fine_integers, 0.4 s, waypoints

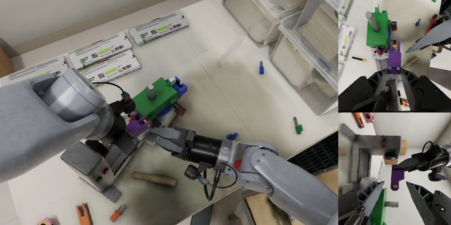R 366 -71 172, 72 69 -1, -1 2 100, 54. L 395 -3 174, 8 -27 -96, -96 -27 0, 28. Camera 117 23 809, 41 -21 -89, -47 -89 0
36601,-7147,17155,7305,17566,17223,5351,39543,-331,17409,23469,-17880,3415,2791

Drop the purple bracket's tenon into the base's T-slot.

36612,-7137,17185,7310,17566,17203,5490,39459,-1091,16949,23310,-18105,3517,0
